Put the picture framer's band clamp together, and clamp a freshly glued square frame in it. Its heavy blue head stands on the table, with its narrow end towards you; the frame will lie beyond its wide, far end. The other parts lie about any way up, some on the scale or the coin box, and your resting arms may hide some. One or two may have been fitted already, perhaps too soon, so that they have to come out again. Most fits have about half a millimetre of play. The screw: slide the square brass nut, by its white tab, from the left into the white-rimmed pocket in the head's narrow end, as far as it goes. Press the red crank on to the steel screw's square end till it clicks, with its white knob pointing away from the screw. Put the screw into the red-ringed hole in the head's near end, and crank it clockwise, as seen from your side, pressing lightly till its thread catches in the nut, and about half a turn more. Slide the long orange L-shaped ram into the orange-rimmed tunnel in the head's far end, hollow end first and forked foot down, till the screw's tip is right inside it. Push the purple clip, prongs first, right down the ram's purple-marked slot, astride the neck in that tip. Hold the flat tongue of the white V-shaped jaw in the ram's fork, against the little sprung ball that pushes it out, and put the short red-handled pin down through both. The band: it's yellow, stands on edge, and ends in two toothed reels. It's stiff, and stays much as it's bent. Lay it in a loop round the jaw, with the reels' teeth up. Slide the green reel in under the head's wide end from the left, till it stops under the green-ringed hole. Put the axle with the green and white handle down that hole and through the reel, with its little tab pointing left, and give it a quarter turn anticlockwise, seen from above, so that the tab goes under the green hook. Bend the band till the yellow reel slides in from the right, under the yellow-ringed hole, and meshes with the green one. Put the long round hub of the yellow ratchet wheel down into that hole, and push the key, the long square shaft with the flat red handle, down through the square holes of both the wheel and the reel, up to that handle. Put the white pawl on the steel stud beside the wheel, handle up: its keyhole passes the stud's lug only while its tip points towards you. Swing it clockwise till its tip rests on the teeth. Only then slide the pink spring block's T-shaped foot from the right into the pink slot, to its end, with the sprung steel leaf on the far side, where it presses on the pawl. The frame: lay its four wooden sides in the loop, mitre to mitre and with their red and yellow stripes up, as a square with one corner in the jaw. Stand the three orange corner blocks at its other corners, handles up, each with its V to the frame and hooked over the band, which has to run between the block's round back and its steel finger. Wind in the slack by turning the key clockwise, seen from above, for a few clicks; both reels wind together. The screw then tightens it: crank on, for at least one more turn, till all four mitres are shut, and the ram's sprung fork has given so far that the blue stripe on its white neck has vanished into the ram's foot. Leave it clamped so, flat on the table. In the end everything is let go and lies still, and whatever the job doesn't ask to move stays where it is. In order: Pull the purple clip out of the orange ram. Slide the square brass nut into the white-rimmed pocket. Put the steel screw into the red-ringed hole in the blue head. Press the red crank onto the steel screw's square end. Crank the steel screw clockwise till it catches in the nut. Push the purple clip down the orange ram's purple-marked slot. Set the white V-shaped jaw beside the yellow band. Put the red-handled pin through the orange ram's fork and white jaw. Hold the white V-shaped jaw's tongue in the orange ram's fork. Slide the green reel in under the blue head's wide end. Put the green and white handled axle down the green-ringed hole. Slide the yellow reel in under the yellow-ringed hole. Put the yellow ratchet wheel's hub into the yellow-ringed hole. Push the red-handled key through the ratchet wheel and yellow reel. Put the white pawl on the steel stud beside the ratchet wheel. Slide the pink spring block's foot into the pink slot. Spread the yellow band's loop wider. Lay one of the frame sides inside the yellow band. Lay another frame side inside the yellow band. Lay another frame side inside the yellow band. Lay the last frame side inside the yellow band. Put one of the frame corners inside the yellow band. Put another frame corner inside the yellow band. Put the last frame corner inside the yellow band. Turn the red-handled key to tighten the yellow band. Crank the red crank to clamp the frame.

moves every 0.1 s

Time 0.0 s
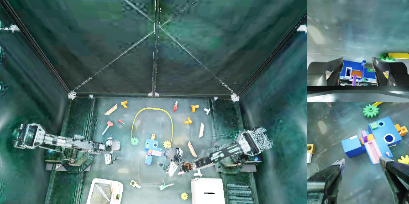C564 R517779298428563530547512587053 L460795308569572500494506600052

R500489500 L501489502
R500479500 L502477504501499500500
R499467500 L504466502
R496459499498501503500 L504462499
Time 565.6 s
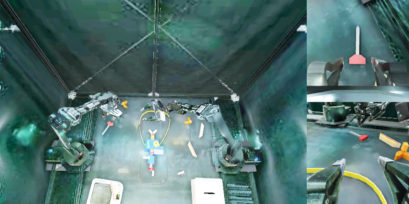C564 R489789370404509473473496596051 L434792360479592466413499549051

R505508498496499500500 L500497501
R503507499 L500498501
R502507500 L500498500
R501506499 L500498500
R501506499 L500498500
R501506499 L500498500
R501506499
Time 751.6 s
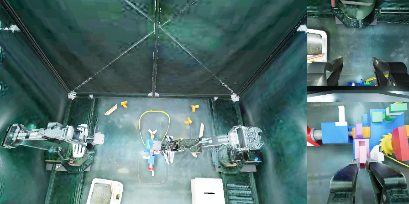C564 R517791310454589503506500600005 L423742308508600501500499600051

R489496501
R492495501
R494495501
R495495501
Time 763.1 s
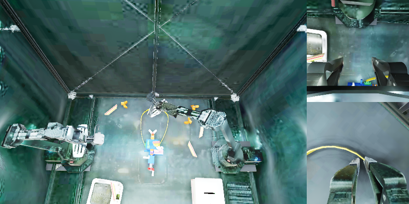C564 R508806386472590532575500566005 L423742308508600501500499600051

R500503504
R500503504
R500503504
R500503504
R500503504
R500503504
R500503504
R500503504
R500503504
R500503504
R500503504
R500503504
R499503503
R499503503
R499491501
R499480498
R498467495500498500505
R495456494501497501505
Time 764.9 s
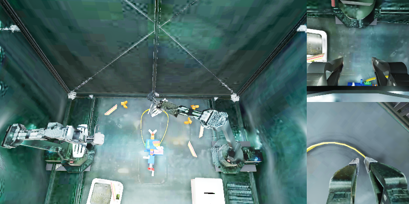C564 R509803386474591531575499566006 L423742308508600501500499600051

R496447486501493500515
R498441479501489500512
R499437471500485500516
R500438465499482500510
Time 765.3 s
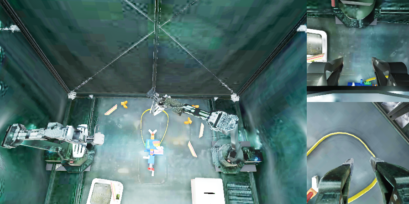C564 R511782380472592528566498575027 L423742308508600501500499600051

R504441461498481499514
R507444460498481499509
R510447458498480500506
R512450458498480501500
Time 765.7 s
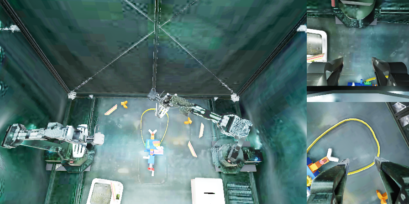C564 R515763368468593519548498588038 L423742308508600501500499600051

R512458462499482501500
R510466465499484500500
R504481476499490500500
R500493486499494500500
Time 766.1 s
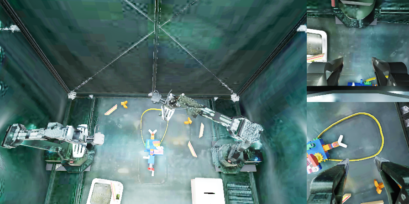C564 R518752359465592514535499594039 L423742308508600501500499600051

R497500492499497500500
R497502494
R497501495
R497501495
R496501495
R496501495
R496501495
R497502495
R496501495
R497501496
R497502496
R497502496
R497502496
R497501496
R497501496
R498502497
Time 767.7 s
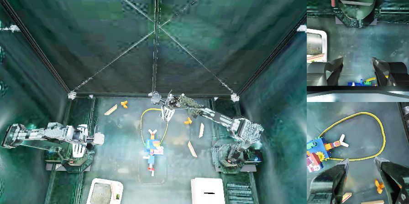C564 R518751358464593513534499594039 L423742308508600501500499600051

R498502498
R498501498
R498502498
R498502498
R498502498
R498502498
R498502498
R498502498
R498502498
R499502499
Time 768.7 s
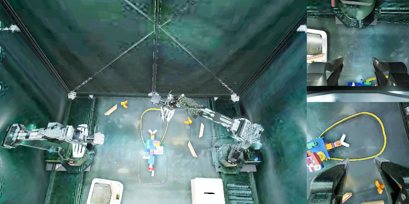C564 R518751357464593513533500594039 L423742308508600501500499600051

hold
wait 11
L507501501499494500491
L514501501498488500491
L522502502497482500488
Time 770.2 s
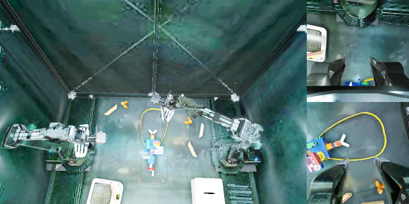C564 R518752357464593513533500594039 L425743308507600501491500600042

L527502503497479499493
L529502504497478499492
L529503505497478499495
L529503507497478499493
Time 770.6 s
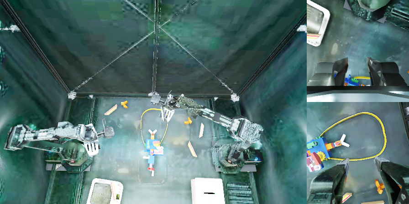C564 R518752357464593513533500594039 L433744309507600500469503595033

L528504507497478499495
L528504508497478499494
L528504509497478499500
L528505510497478498495
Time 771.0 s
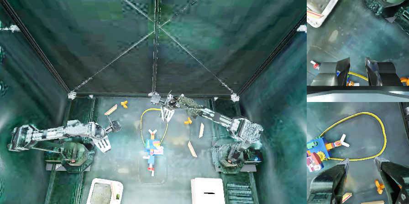C564 R518752357464593513533500594039 L444747311507600498441506581025

L527506511497477498500
L527506512497477498495
L527507513497478499500
L527507514497478499495
